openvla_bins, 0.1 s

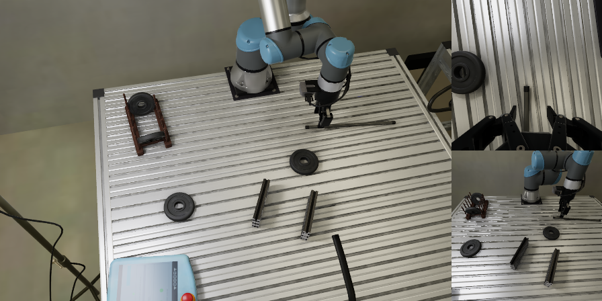R 314 -106 1369, 0 55 83, -4 -83 55, 60. Camera 1126, 0 -55 -84

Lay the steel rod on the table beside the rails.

132 128 128 128 128 128 176
